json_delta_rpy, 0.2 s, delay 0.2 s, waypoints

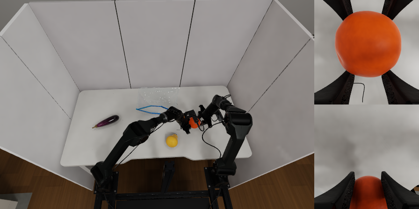R 331 -275 78, -4 30 -95, -98 -18 -2, 43. L 314 -193 68, 11 -50 -86, -98 -19 -1, 44. Camera -197 43 1056, 57 -3 -82, -5 -100 1

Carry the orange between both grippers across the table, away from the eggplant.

{"right": {"position": {"x": -15.9, "y": -42.4, "z": -15.9}, "rotation": {"roll": -0.1, "pitch": 1.8, "yaw": 3.5}, "grip": 0.44}, "left": {"position": {"x": -16.0, "y": -62.9, "z": -14.5}, "rotation": {"roll": -3.9, "pitch": 0.0, "yaw": 2.5}}}
